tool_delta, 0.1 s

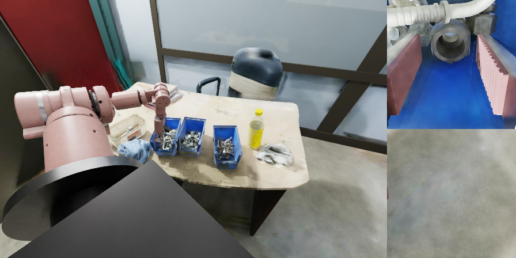R 732 714 38, 52 66 53, 72 -2 -69, 81. L -190 664 638, -16 99 3, -11 1 -99, 39. Base. Head 44 42. Camera 724, 0 67 74, 100 1 0

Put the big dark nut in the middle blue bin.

R500500500 L500500505500500500501 B500500500 E499500
